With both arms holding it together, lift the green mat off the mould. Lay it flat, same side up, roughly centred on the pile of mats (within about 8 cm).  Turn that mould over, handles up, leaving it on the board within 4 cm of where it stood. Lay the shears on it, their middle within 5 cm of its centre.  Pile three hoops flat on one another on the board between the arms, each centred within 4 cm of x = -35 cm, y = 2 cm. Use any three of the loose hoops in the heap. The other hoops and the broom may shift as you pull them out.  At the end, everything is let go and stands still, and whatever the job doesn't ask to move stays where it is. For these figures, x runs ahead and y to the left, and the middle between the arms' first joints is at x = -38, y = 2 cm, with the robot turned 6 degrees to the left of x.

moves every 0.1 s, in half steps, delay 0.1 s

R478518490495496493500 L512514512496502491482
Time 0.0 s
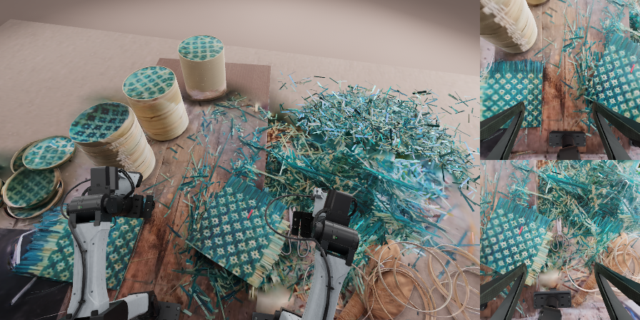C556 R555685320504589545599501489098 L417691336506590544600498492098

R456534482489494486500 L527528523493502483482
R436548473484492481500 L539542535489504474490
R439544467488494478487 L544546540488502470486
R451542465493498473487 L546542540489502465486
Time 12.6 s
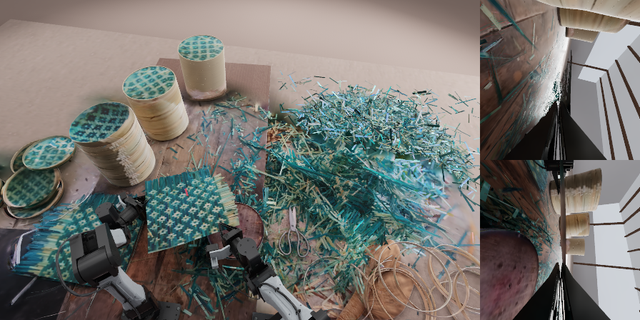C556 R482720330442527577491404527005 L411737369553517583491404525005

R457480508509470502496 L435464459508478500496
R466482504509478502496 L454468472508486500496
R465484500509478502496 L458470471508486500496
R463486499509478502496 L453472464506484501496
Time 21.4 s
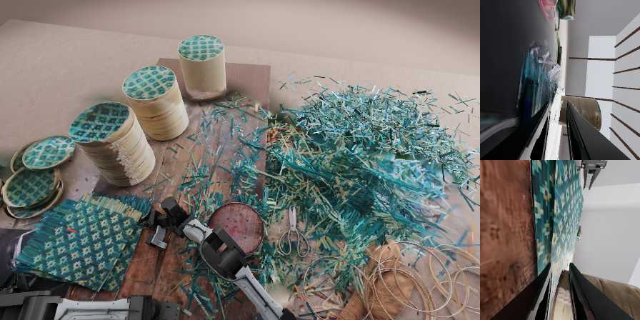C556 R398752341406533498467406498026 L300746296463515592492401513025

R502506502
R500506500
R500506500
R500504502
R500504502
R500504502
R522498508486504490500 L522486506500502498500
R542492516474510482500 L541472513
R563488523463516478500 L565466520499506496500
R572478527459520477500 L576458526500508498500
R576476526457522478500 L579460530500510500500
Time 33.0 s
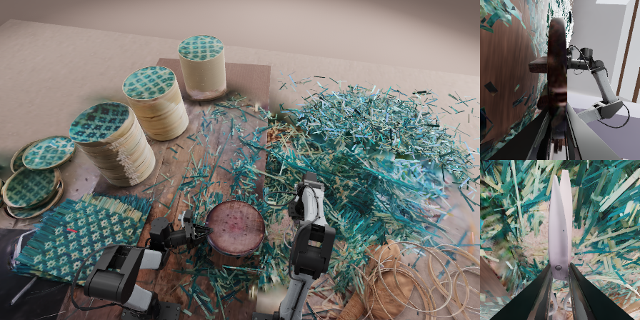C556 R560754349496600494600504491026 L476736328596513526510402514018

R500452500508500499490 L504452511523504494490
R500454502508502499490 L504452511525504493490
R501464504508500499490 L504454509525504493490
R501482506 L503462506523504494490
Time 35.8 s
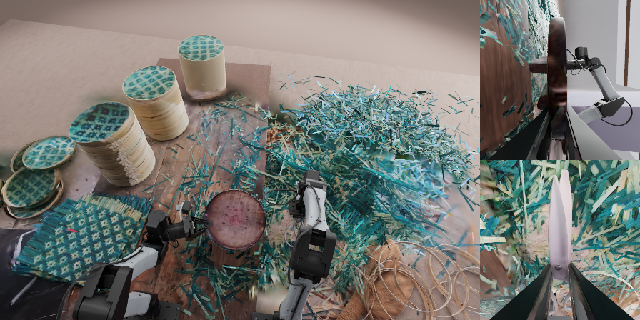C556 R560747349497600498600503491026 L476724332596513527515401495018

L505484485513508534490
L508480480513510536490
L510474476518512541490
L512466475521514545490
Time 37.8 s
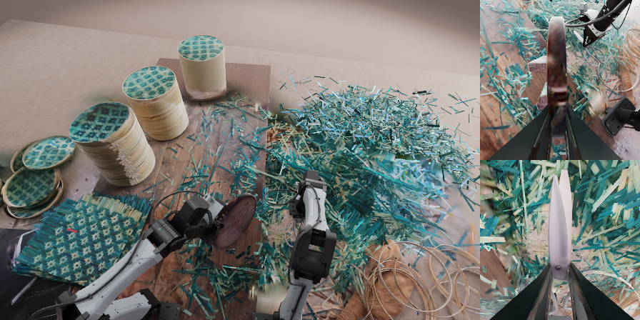C556 R560747349496600498600503491026 L484709326550578538574484435018

L505484507546508538490
L504484509548508538490
L502488512550506537490
L500490512552504539490
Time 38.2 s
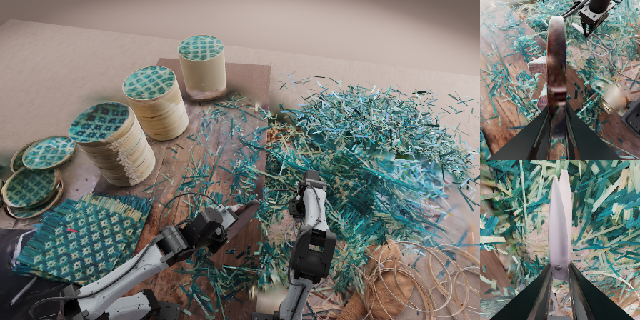C556 R560747349496600498600503491026 L487710323541579546567508426018

L499496515554504539490
L497504517554502539490
L493512518556500540490
L492512520558498540490
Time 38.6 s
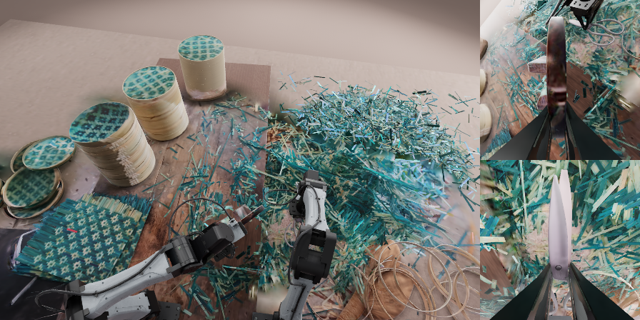C556 R560747349496600498600503491026 L489711321533576556555532423018

L490510520562498537490
L490506522564496535490
L486506525566494534490
L486504525568492534490
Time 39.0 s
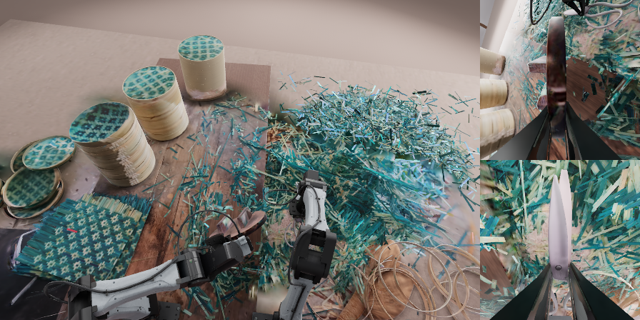C556 R560747349496600498600503491026 L491717319526570567540555427018

L484508525569492534490
L480508524571490533490
L478510524573490531490
L478508524573488531490
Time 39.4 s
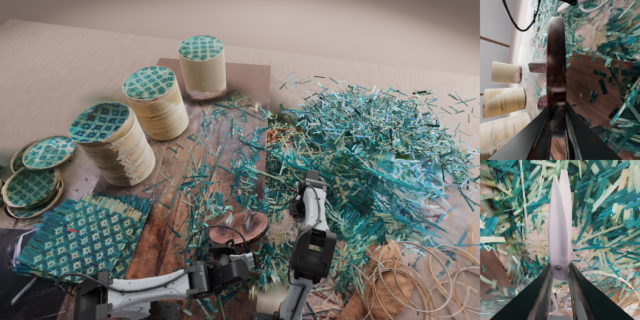C556 R560747349496600498600503491026 L493725318523558578523575437018

L476506525572486527490
L476502525570484525490
L474496523567482520490
L471488520562480517490
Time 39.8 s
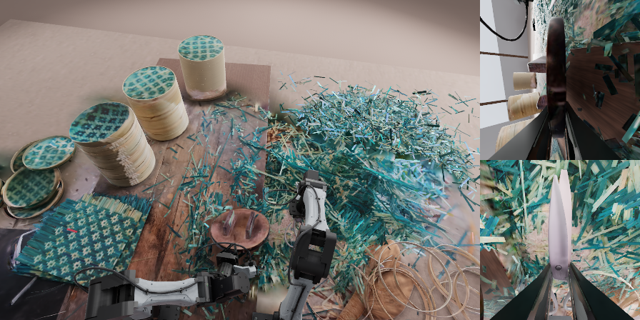C556 R560747349496600498600503491026 L494735318522544587505589454018

L469472518551478509490
L466468517546476506490
L464468515542474504490
L459480512538474507490
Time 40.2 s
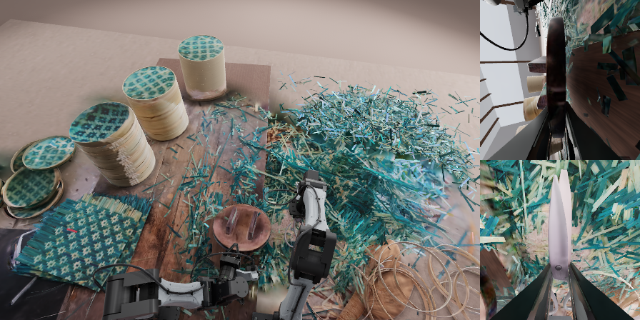C556 R560747349496600498600503491026 L496738320522531592497595469018

L455484509530474507490
L454484505521476502490
L456484504514476499490
L456492504510476500490
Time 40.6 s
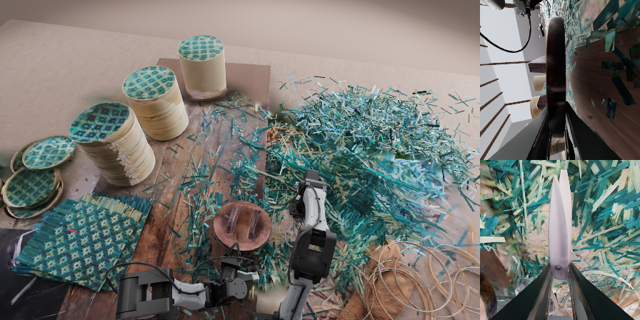C556 R560747349496600498600503491026 L496738320521525595494597476018

L456500504507476503490
L458502504505476503490
L460496504507478503490
L466490502508480500490
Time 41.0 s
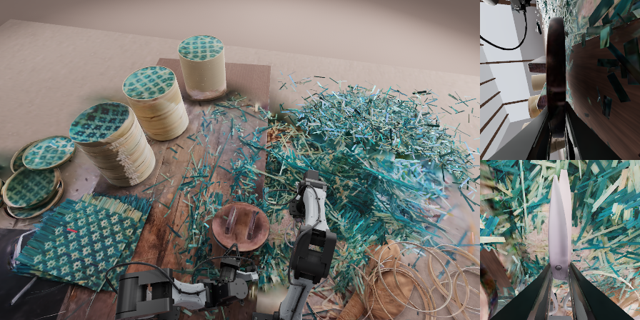C556 R560747349496600498600503491026 L495741320519527594494596473018

L468484502512482500490
L470482504512482500490
L472480503512482500490
L472480503512482500490
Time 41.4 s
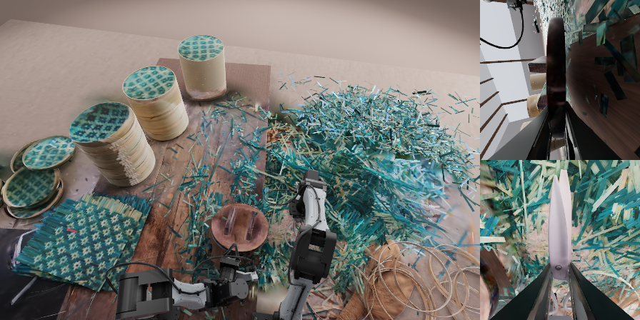C556 R560747349496600498600503491026 L494742320519529594493596472018

L472480503512482500490
L471478506514482499490
L473476507514484499490
L475478509512484500490
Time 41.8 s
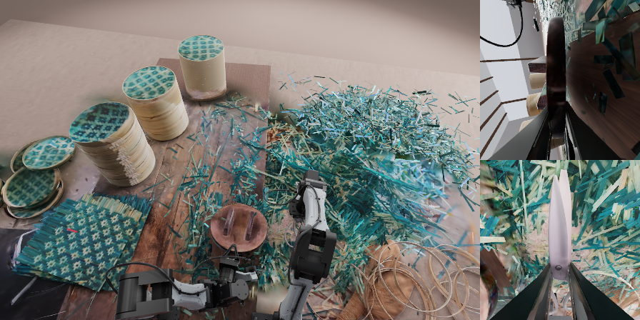C556 R560747349496600498600503491026 L493742320517528594494596472018

L479480508510486500490
L485484505508490500490
L489488504506494501490
L494492501
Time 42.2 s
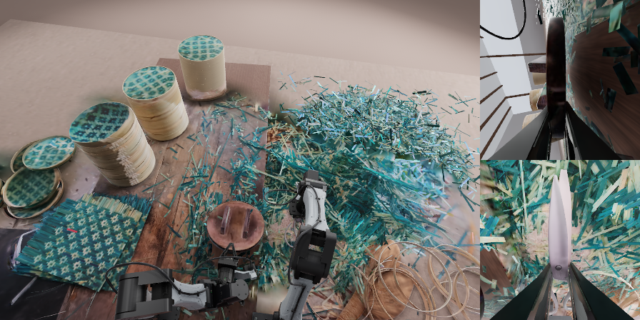C556 R560747349496600498600503491026 L491740321512524596495597476018

hold
hold
hold
hold
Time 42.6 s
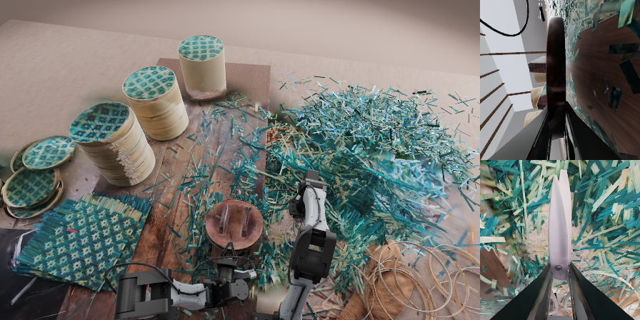C556 R560747349496600498600503491026 L490738321511523597496597478018

L500504500
L499516496
L497528494
L495538493
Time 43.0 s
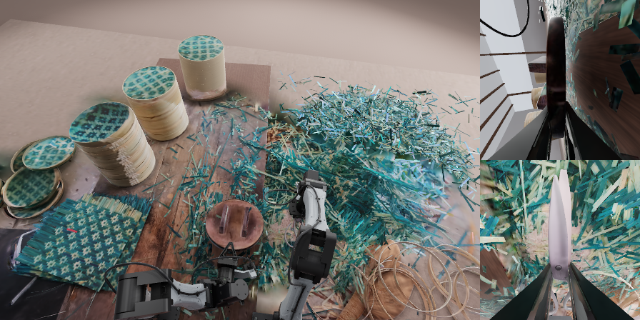C556 R560747349496600498600503491026 L491738321511522597497598478018

L490550492
L488560492
L489560496
L491554498
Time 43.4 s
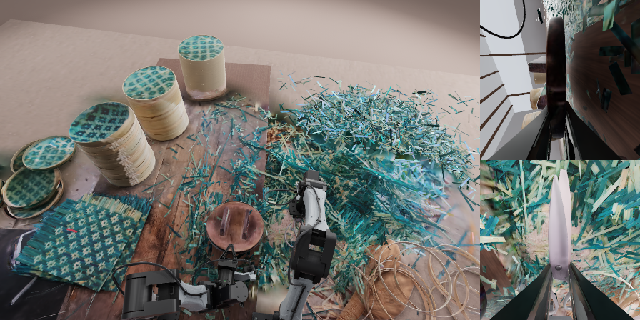C556 R560747349496600498600503491026 L491743320512522597496597478018

L492548500
L491538494492498500514
L490534490484498501506
L490536488472500505519
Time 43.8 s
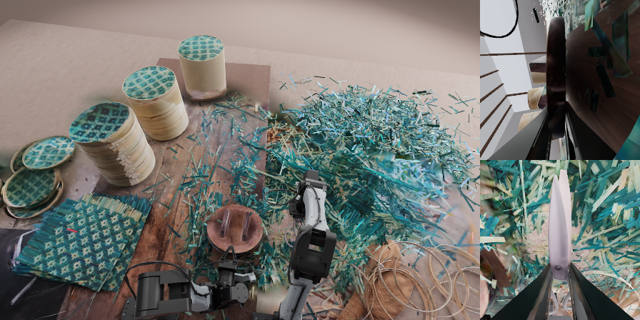C556 R560747349496600498600503491026 L490747320511522597498597478023

L493546485459504512510
L491562485448508518513
L489580484437512524506
L482586469442512525500
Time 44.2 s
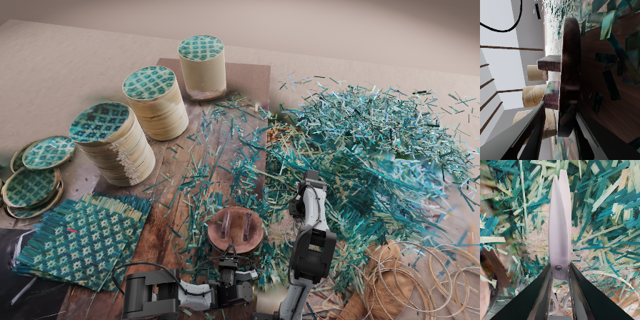C556 R560747349496600498600503491026 L492744320510530595504595470041

L477582453452510525500
L475576442462510524500
L475568442467508520500
L477558445471508518500
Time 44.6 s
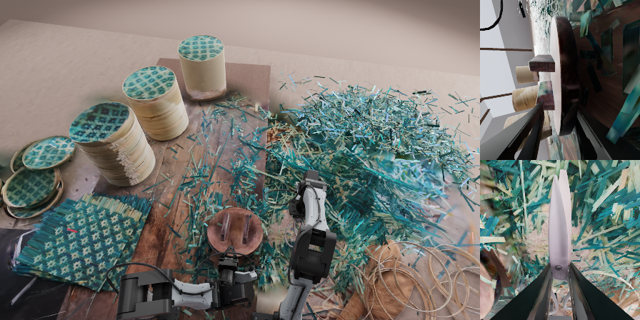C556 R560747349496600498600503491026 L491748317510541591501591459043

L478552461475504517500
L477548466477504517500
L478546468477504519500
L477546464479504518500
